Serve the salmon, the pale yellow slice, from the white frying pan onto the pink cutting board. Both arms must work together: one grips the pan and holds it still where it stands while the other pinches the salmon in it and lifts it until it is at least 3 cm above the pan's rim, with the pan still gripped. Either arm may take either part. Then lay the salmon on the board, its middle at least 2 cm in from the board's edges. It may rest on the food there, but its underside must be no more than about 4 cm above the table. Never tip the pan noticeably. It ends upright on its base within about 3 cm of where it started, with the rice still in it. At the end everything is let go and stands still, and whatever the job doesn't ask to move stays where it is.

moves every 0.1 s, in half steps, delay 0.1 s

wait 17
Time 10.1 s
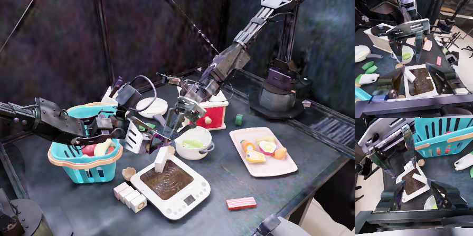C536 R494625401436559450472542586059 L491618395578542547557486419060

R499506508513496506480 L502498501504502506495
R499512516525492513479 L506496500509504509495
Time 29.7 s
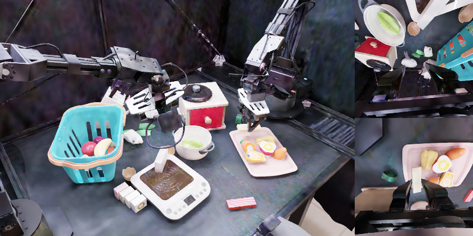C536 R559645437509600500519498402024 L485621424496589546410517460058

R508512507504502495490 L499494497
R508512507506502496490 L499496496
R508512507504502495490 L499496497
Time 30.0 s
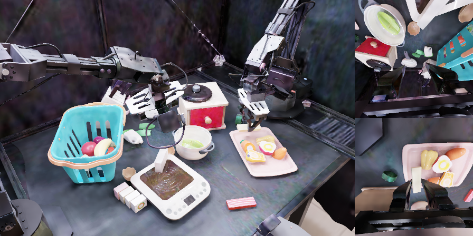C536 R559645437509600500519498402024 L485621424497588547410517460058

R508512507506502496490
R509512505504502495490
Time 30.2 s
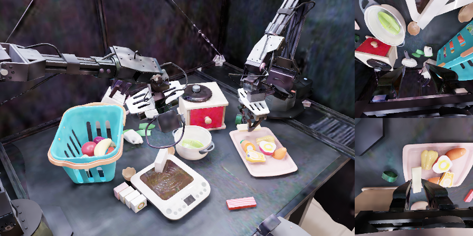C536 R559645437509600500520498402024 L485621424497588547410517461058

R508512507504502495490
R508512507504502495490
R508512507506502496490
R508512507504502495490
R506512506504502495490
R506512506504502495490
R506512506506502496490
R506512506504502495490
R506510506
R506512506
R506512506
R508526507503502497490
R509542509503504497490
R509550511506502496490
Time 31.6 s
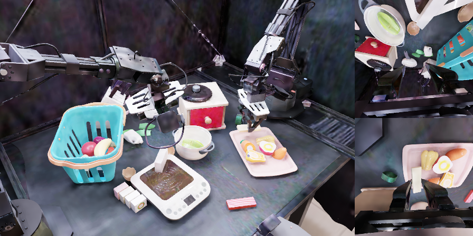C536 R559646437509600500520498402024 L485621424497588547410517461058

R509550511506502496490
R509542511506502496490
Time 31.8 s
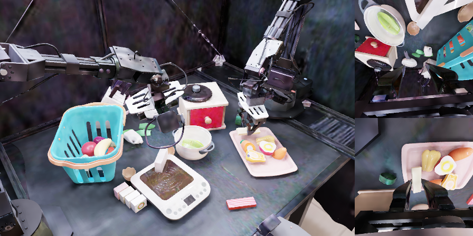C536 R559650437509600500519498402024 L485621424497588547410517461058

R509536509504502495490
R509528509504502495490
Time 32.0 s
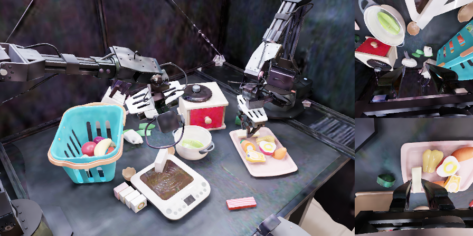C536 R559652438509600500519498402024 L485621424497588547410517461058

R509520509504502495490
R511514512504502495514
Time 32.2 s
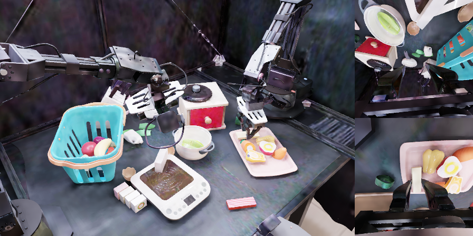C536 R559653437509600500519498402024 L485621424497588547410517461058

R511514512506502496510
R509514511506502496508
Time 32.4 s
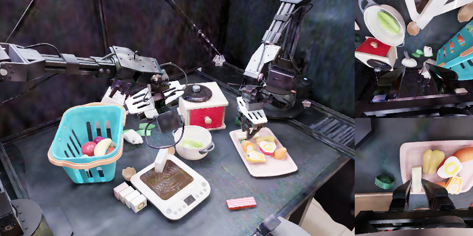C536 R559653437509600500519498402029 L485621424497588547410517461058

R509514511504502495500
R509512509504502495500
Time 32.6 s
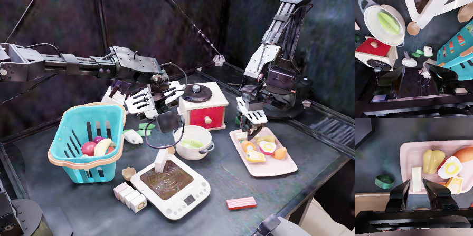C536 R559653438509600500519498402033 L485621424497588547410517461058

R511514510504502495500
R511494512506502496500
R509472511506502496500
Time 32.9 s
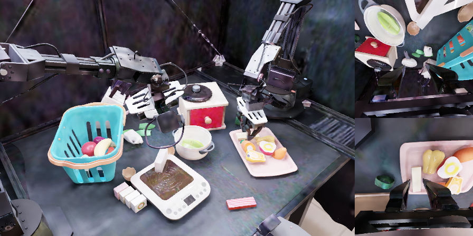C536 R560653438509600500519498402033 L485621424497588547410517461058

R509436509504502495500
R505410504
